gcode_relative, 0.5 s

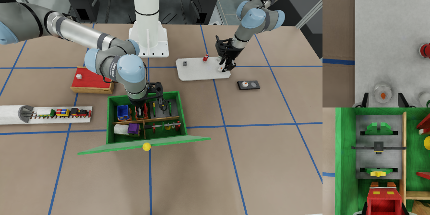R 522 -44 73, -1 1 -100, 100 7 -1, 57. L 244 447 42, 0 1 -100, -100 -6 0, 54. Camera 804 7 707, -41 7 -91, 6 100 5

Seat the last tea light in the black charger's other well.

T1 G91 G1 X0.0 Y0.0 Z0.0 A0.0 B0.0 C0.0 S16.7
T2 G91 G1 X-0.4 Y-0.5 Z-4.7 A0.0 B0.0 C0.0 S54.0
